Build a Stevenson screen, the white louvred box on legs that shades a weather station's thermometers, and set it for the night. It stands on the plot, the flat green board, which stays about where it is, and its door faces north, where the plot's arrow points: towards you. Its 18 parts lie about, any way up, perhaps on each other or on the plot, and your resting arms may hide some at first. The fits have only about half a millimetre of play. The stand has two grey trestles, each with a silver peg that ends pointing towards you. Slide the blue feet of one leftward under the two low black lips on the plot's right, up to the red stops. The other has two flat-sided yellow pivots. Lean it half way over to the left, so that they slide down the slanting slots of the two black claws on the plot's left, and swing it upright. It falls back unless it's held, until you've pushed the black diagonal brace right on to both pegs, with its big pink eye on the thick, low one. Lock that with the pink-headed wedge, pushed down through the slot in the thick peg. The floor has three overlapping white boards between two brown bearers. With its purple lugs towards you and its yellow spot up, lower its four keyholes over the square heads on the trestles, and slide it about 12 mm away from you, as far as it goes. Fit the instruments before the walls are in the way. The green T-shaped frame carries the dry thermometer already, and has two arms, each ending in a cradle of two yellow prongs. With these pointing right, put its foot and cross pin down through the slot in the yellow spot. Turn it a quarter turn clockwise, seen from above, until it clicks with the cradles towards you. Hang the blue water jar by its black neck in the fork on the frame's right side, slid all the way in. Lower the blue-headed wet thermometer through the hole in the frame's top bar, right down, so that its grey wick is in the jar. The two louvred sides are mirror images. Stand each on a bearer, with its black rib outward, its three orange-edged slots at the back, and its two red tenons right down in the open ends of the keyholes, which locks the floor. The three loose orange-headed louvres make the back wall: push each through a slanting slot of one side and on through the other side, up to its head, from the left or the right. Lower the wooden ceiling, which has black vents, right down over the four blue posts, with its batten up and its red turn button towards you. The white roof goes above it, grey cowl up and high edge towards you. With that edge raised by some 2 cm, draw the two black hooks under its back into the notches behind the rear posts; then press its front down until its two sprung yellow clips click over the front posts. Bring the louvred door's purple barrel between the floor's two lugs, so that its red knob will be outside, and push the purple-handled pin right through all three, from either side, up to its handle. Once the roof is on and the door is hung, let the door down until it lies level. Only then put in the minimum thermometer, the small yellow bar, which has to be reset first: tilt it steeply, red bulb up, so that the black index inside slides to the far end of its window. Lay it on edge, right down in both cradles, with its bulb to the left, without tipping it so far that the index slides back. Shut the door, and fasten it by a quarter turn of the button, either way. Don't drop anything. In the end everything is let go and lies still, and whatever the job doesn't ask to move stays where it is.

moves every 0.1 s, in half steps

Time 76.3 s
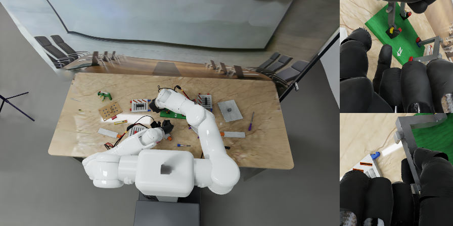C562 R478812430543580542588452503010e531718356 L481808395460554574591527531023e399762311

R510508497
R508508498
R506506498
R508506498
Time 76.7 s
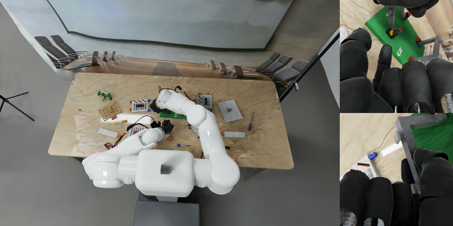C562 R479813430543580542588452503010e532718356 L481808395460554574591527531023e399762311

R506506500
R504504500
hold
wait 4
R506498498503500510494
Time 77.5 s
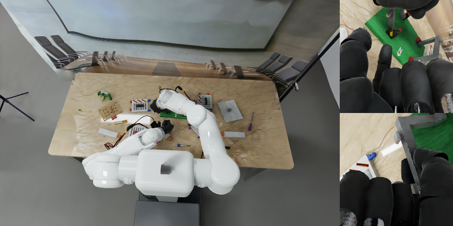C562 R479813430541580543588453503010e533718356 L481808395460554574591527531023e399762311

R508492498503500522494
R510492497501500518495
R510492499501500518495
R512490499501502522495
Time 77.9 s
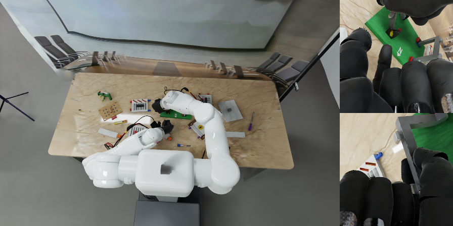C562 R480812430531584545593464503010e541717358 L481808395460554574591527531023e399762311

R510492499501502516495
R510492497501500516495
R512492499501500524495
R510494499501502516495
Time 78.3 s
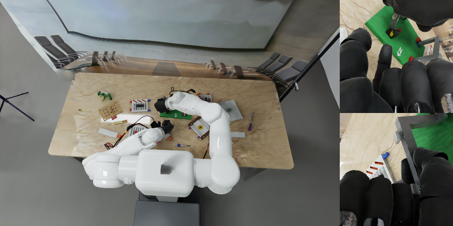C562 R482810430517587546598480502010e549717357 L481808395460554574591527531023e399762311

R510494499501502516495
R512492499501500524495
R510496499501500518495
R510496499501502516495
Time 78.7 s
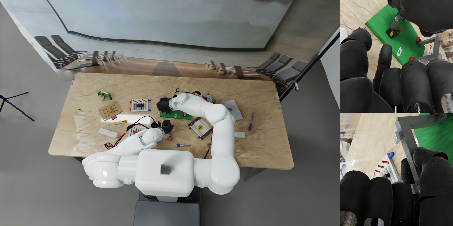C562 R484809430506588547600493502010e555719356 L481808395460554574591527531023e399762311

R512494497503502522495
R510496499501500518495
R510498499501500518495
R512496499503502524495
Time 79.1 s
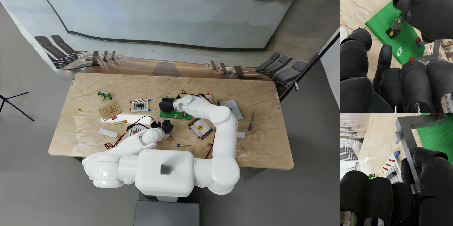C562 R485808429495587548600505503010e559721355 L481808395460554574591527531023e399762311

R510498499501502516495
R510498499499502514495
R510496499501500520495
R510498499501500518495
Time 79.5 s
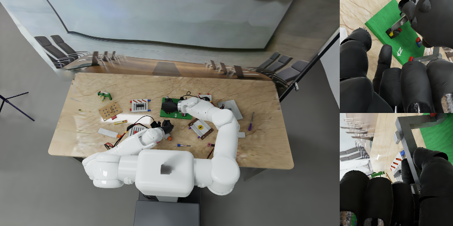C562 R487807429482585550598519503010e562726353 L481808395460554574591527531023e399762311

R508500500501502514495
R506500500501502512495
R508500500501502512495
R504500500500500506495
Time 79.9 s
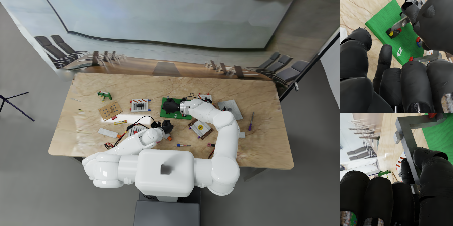C562 R489807429475583551596527503010e563728352 L481808395460554574591527531023e399761311

hold
hold
hold
L475486487
L451474477
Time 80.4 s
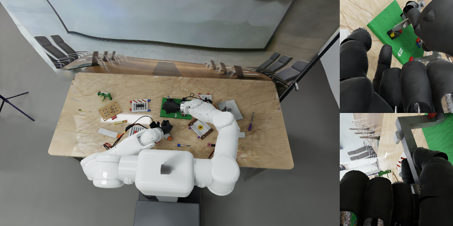C562 R489807429475583551596527503010e563729352 L478807394460554574591527530023e396760310

L438468471
L455478478
L457476478
L448470473
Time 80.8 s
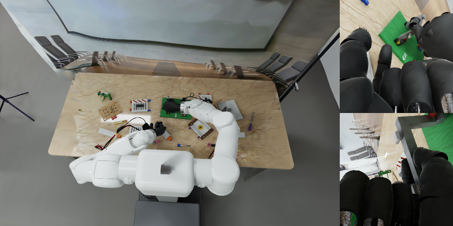C562 R489807429475583550596527503010e563729352 L468801389460554574591527530023e387753305

L438466471
L457478478
L453474481498496496500
L443462477493494488500
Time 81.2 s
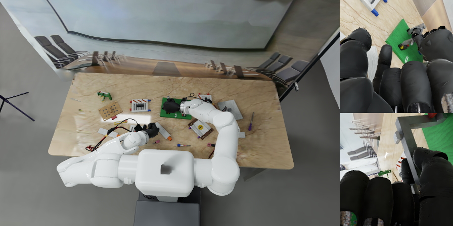C562 R489807429475583550596527503010e563729352 L457796384460557572592524532023e378744300

L449462487491490488500
L468472496489490489500
L486476505487488483500
L493478512485484481500
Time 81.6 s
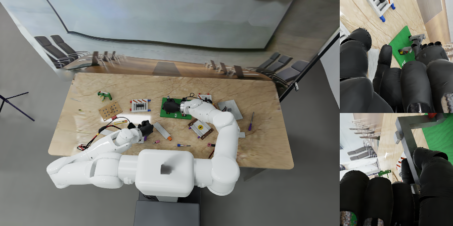C562 R489807429475583550596527503010e563729352 L451791383461568562591517538024e373736298

L501478520485482479496
L507480522485482477500
L505482526487480475500
L505486526487480475500
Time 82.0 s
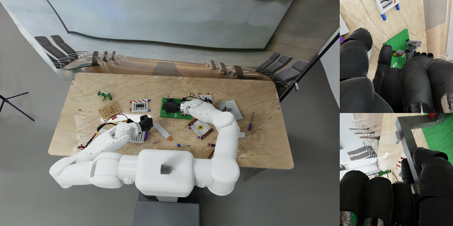C562 R489807429475583550596527503010e563729352 L452788387467581548587507548023e375740298

L507490526485480475500
L510490528485480475500
L512492527487480475500
L512494527487480475500
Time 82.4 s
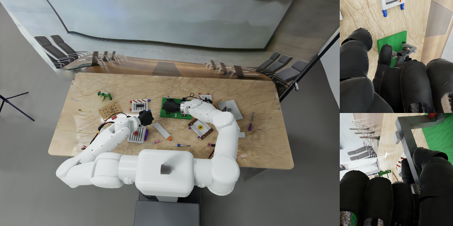C562 R489807429475583550596527503010e563729352 L454787391477591533580499560023e379746300

L512496527487480475500e523528513
L512496531486480473500e525526515
L512496531486480473496
L512496531487478475500
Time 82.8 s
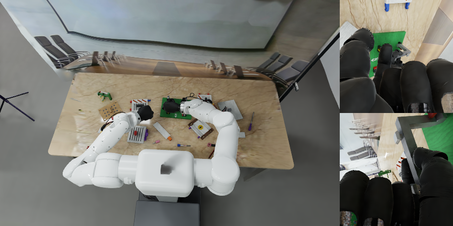C562 R489807429475583550596527503010e563729352 L457787397491598520569492572018e384752302

L514496531487478475500
L514496531487480475500
L514496531487480475500
L514496531487480475500
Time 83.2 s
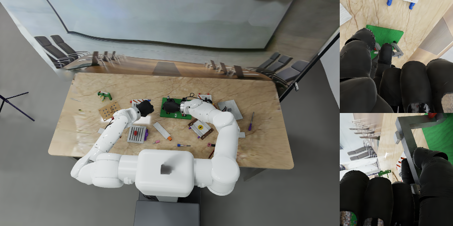C562 R489807429475583550596527503010e563729352 L459787402506599509556489582017e391757304

L514498531487478475500
L514498531487478475500
L516496531486480473500
L514496533486478473500
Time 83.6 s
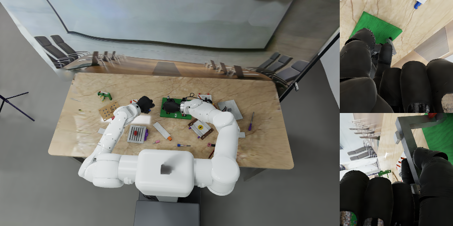C562 R489807429475583550596527503010e563729352 L462787407522598502543489590017e397761306

L512498533487478475500
L514498531487480475500
L514496531487480475496
L514496531485478475500
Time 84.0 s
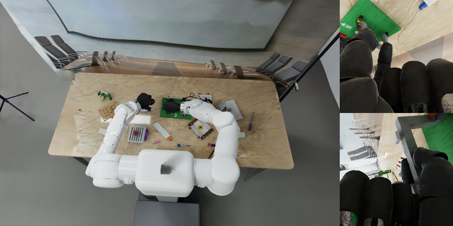C562 R489807429475583550596527503010e563729352 L464787414541591496525493597014e404765309

L514498531485478475500
L514498531485480475500
L512498531484480473500
L512496533486478473500
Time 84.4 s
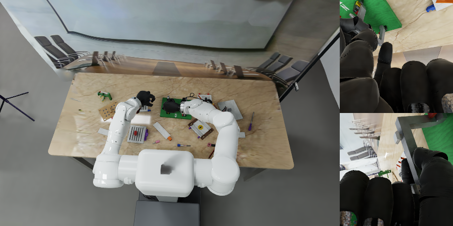C562 R489807429475583550596527503010e563729352 L467787420558581494509501600013e412767313

L512498531485480475500
L516498529485480475500
L514496531485480475500
L516498529485482475500
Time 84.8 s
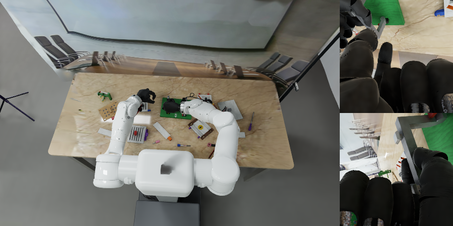C562 R489807429475583550596527503010e563729352 L469787426572569494496512599013e419769316

L514496531485480475500
L514496529483480475500
L516498529483480475500
L516498529482480473500
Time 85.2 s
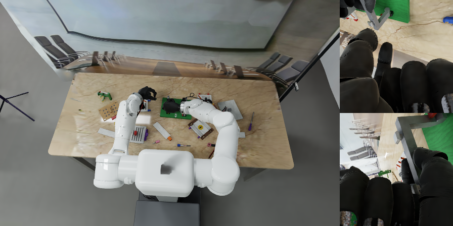C562 R489807429475583550596527503010e563729352 L471787432584555498485527595013e426769319

L518498527480482473500
L516500527481482475500
L517506525483482475500
L517512523483482475500
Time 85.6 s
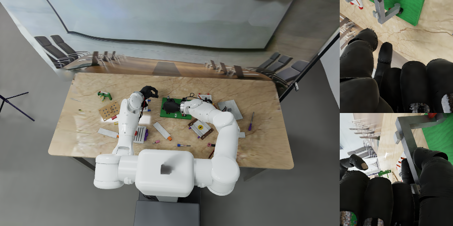C562 R489807429475583550596527503010e563729352 L474788437592539503479543588013e432768323

L519520523480484473496
L519524525480484473500
L519532523481482475500
L521538523481482475500
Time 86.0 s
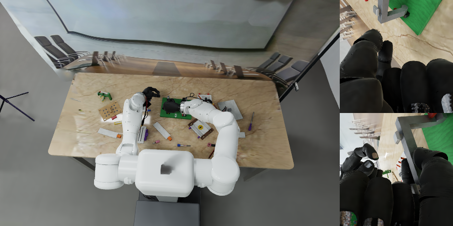C562 R489807429475583550596527503010e563729352 L477794442597522511478558578004e438766326

L521540519481486475500
L517534515483488479500
L513528513487490485500
L508514508493494490500
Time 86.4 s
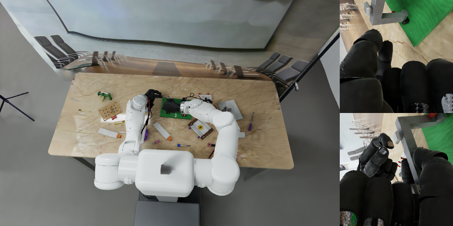C562 R489807429475583550596527503010e563729352 L480801444598511517480569570004e442764330

L508512508494496492496
L509512510494496492500
L508512508494496492500
L508510506496494492500
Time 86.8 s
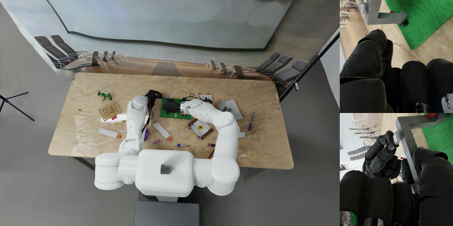C562 R489807429475583550596527503010e563729352 L481804446598507519482573566000e443763332

L508510506496494492500
L510512505496496492500
L506510506496496492500
L504504504498498494500
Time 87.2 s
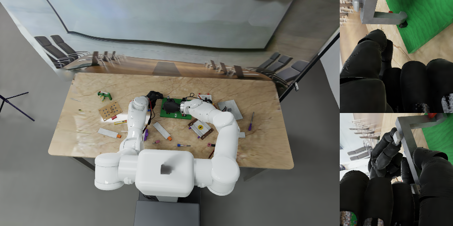C562 R489807429475583550596527503010e563729352 L482806447598503522483576563000e444762333

L504500502
L504498502
hold
L502498502
L502498502
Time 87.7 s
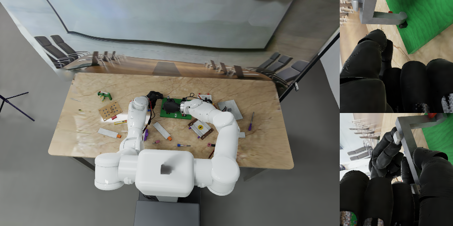C562 R489807429475583550596527503010e563729352 L482806447598503522484576563000e444761333

L502498502
L502498500
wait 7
L506498502
L512496501
L512498501
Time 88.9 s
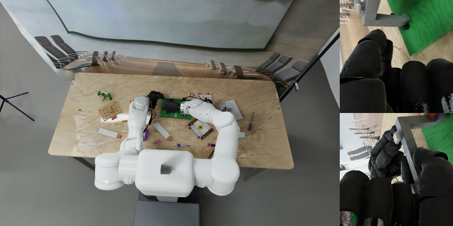C562 R489807429475583550596527503010e563729352 L483806447597502522484576563000e445761333

L512496501
L514496501
L514498501
L514496503
